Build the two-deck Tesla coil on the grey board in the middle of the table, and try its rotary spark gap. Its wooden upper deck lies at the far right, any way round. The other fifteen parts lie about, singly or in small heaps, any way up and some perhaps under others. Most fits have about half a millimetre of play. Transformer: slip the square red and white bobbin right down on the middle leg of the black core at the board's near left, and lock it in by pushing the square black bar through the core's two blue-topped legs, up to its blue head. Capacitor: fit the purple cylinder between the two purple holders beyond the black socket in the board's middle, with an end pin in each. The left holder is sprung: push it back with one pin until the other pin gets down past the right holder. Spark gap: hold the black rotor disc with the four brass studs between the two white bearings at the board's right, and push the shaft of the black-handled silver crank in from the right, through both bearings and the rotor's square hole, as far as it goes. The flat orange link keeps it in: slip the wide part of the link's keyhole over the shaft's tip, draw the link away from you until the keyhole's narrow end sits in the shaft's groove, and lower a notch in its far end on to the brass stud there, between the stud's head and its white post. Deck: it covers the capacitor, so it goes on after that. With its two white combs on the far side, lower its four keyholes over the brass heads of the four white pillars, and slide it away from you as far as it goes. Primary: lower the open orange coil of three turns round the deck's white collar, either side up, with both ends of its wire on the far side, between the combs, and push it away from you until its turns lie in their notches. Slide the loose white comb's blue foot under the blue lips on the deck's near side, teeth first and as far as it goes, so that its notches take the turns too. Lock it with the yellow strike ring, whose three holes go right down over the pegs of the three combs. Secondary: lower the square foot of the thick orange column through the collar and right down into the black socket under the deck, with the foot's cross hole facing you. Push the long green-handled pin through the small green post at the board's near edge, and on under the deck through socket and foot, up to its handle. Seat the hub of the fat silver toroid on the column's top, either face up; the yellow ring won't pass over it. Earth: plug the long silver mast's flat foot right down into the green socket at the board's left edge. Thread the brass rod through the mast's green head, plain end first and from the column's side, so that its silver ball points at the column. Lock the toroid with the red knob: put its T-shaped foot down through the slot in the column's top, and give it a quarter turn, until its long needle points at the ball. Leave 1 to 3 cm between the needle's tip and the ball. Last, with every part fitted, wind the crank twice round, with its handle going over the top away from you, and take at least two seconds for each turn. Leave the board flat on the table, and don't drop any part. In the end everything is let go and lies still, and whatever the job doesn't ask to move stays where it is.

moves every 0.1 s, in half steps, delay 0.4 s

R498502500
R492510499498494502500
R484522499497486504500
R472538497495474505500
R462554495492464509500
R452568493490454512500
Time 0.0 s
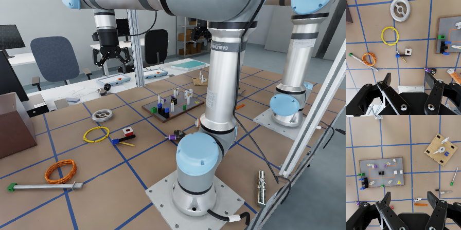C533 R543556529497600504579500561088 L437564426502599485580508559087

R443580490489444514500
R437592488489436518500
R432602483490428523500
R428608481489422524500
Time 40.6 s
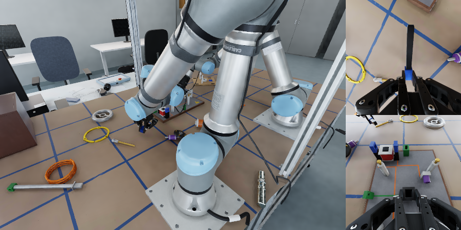C533 R500635504456582463435500576031 L465631416481598507596520479018

L614482478492448478490
L600482478491454480490
L586484477491460484490
L569488480492468488490
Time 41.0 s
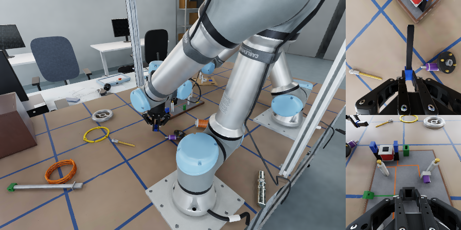C533 R500635504456582463435500576031 L482629415492600502600507504018

L550490485494478491490
L532494492495486495490
L519496495496492497490
L511498498
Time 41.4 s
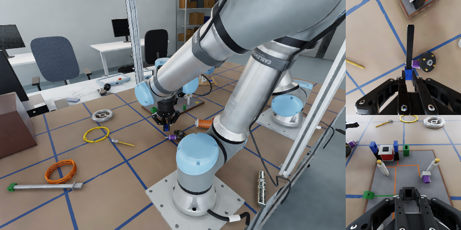C533 R500635504456582463435500576031 L493627413500600498597500523018

L504500499
hold
hold
L503500505500498498490
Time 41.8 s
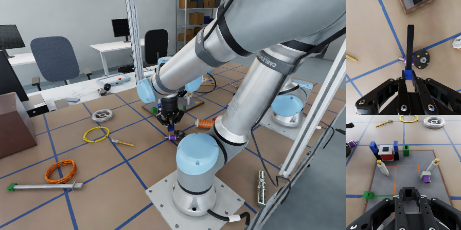C533 R500635504456582463435500576031 L497626412503600496596499529018

L509496520499490496490
L519494542493480493490
L532492567490468490490
L547494588484458487490
L559498602480450488490
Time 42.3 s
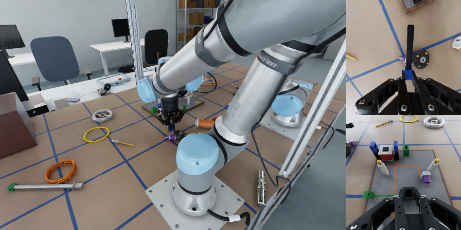C533 R500635504456582463435500576031 L497626412503600496596498530018

L568502608476446487490
L572508605473448491490
L571510592475454493490
L558510572480464496490
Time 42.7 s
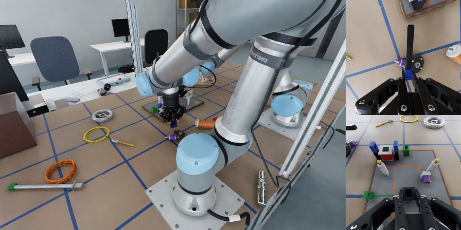C533 R500635504456582463435500576031 L501625420508599492590496543018

L540508546486476497490
L524506527492486499490
L512504514496494499490
L507504507
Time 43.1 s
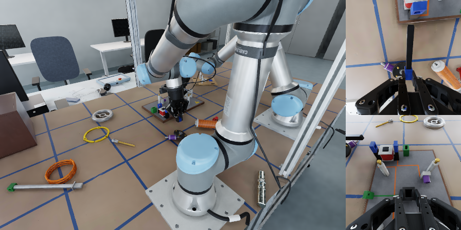C533 R500635504456582463435500576031 L510626432514598484579498561018

L504502503
hold
hold
hold
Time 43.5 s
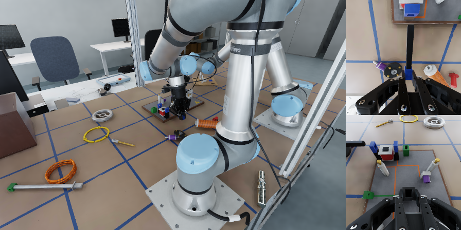C533 R500635504456582463435500576031 L512626435516597482576500565018

hold
L498506500
L498512502
L498518502
L498520502
L495516503
L493512507
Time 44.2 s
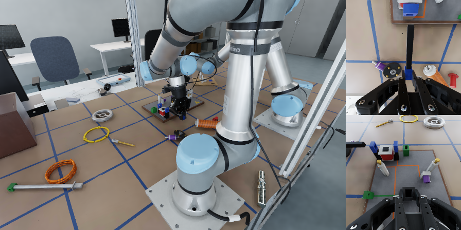C533 R500635504456582463435500576031 L513627436516597482576500565018

L490508508
L491506506
L490502508
L490502508
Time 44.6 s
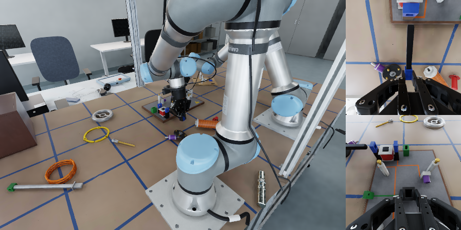C533 R500635504456582463435500576031 L512629436516597481576500565018

L490500508
L490500508
L493500507
L493500507
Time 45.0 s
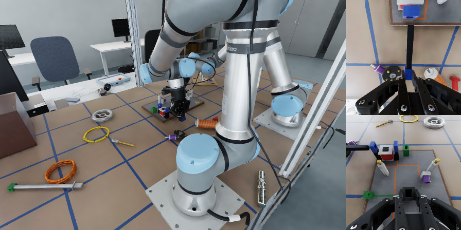C533 R500635504456582463435500576031 L512630437516597481576500565018

L493500505
L493500505
L493500505
L493500505
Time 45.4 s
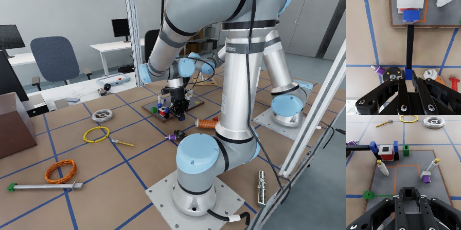C533 R500635504456582463435500576031 L511630438516597481576500565018

L493500507
L493500507
L493500505
L493500505
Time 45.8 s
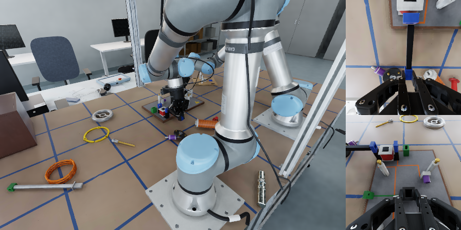C533 R500635504456582463435500576031 L510630438516597481576500565018

L493498507
L493498507
L493498505
L495500503
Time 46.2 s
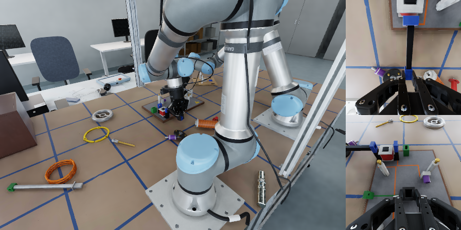C533 R500635504456582463435500576031 L510630439516597481576500565018

L496500501
hold
hold
hold
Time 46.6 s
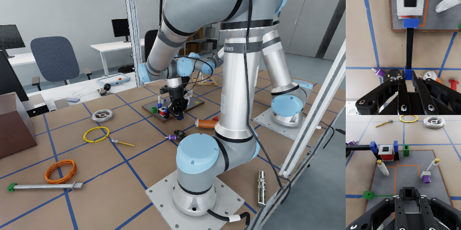C533 R500635504456582463435500576031 L509630440516597481576500565018

L498500502
L490500510
L482500519
L479500525
L477500528
L474500532
L476500530
L474500530
L474500530
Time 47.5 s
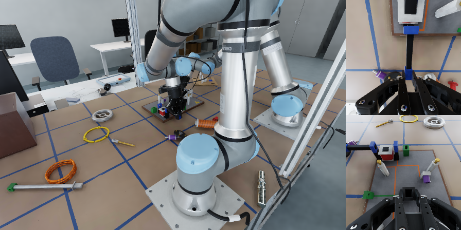C533 R500635504456582463435500576031 L507630442516597482576500565018

L477500528
L482500523
L482500521
L484500519
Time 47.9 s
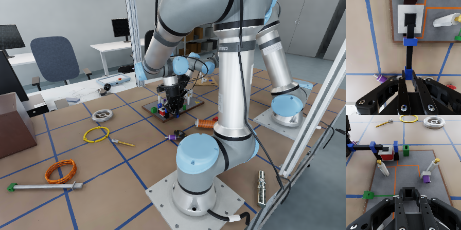C533 R500635504456582463435500576031 L504630446516597482576500565018

L484500519
L485500518
L487500518
L490500512
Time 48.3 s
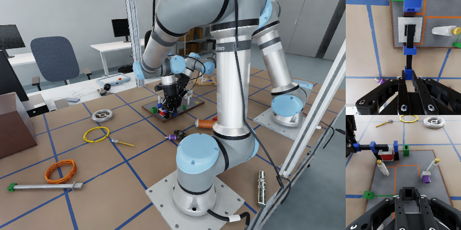C533 R500635504456582463435500576031 L501630449516597482576500565018

L492500511
L492500509
L495500507
L495500507
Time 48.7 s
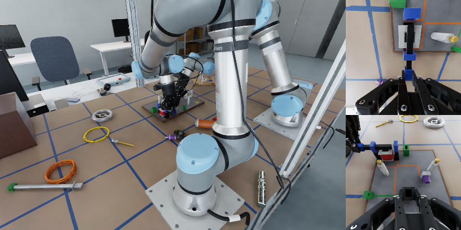C533 R500635504456582463435500576031 L499630451516597482576500565018

L495500507
L495500507
L495500507
L495500507
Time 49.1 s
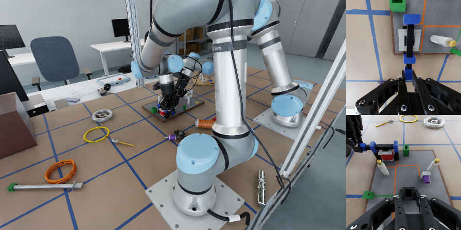C533 R500635504456582463435500576031 L498630452516597482576500565018

L495500507
L495500507
L495500505
L495500505
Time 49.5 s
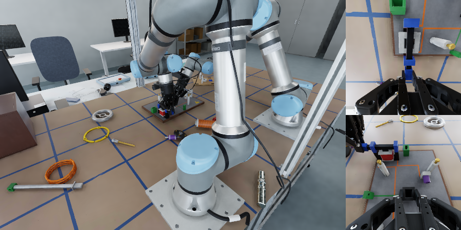C533 R500635504456582463435500576031 L497630453516597482576500565018

L495500505
L495500505
L495500505
L495500505
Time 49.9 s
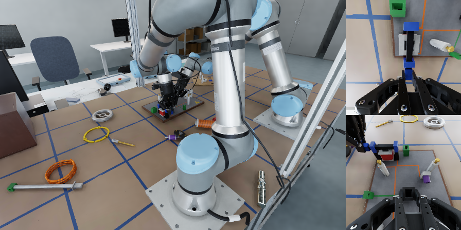C533 R500635504456582463435500576031 L497630454516597482576500565018

L497500506
L495500505
L497500506
L497500506
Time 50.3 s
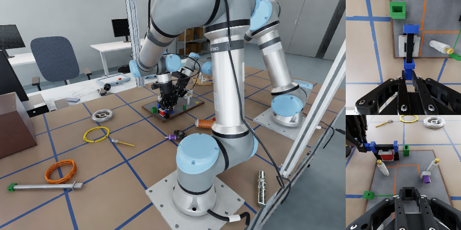C533 R500635504456582463435500576031 L496630455516597482576500565018

L497500504
hold
hold
hold
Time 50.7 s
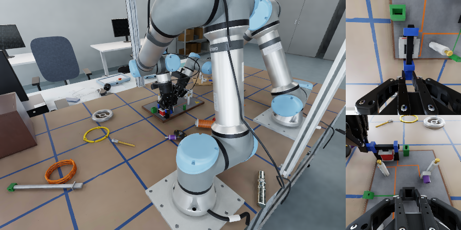C533 R500635504456582463435500576031 L495630456516597482576500565018

hold
R500500500500500500514 L500498502502502500514
R500500500500500500513 L500498502502502500512
R500500500500500500513 L500498502502502500512
R500500500500500500513 L500498502502500500512
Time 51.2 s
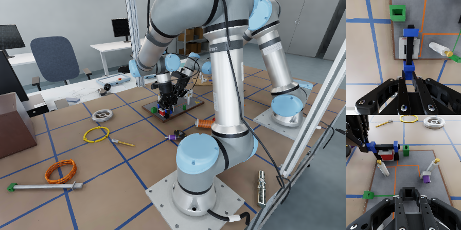C533 R500635504456582463435500576031 L495630456516597481576500565018

R500500500500500500510 L500498500500500500511
hold
hold
hold
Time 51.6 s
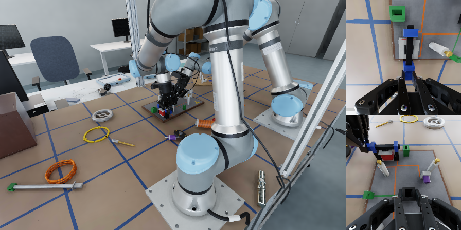C533 R500635504456582463435500576045 L495630456516597482576500565031

hold
hold
hold
hold
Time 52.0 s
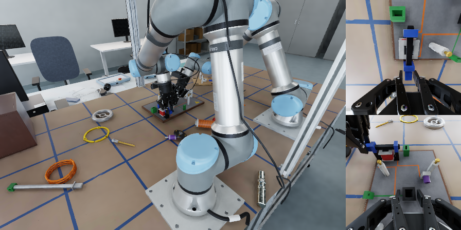C533 R500635504456582463435500576045 L495630456516597482576500565030

hold
R506492503 L497490504
R509486508 L497478506
R512478510 L495466507
R514472513 L494460509
R516468515 L495456507
R516468515 L495454507
R516466515 L495452505
